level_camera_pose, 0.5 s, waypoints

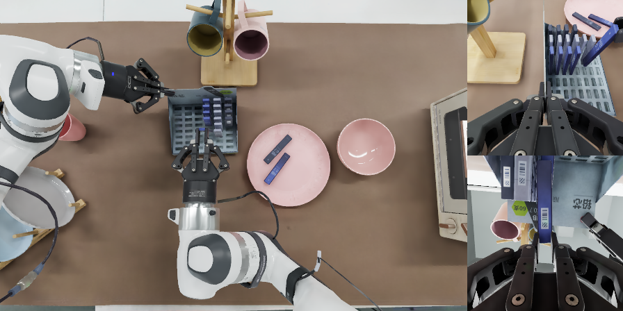R -72 703 134, 2 14 99, -100 8 1, 17. L -158 725 242, 77 64 1, 2 0 -100, 3. Camera 854, 0 99 12, 100 0 0
R482676284502514599400508501017 L461681310577564501502500400003

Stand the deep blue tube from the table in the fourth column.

R482680286500511599400510498000 L459682310577564500501499400000
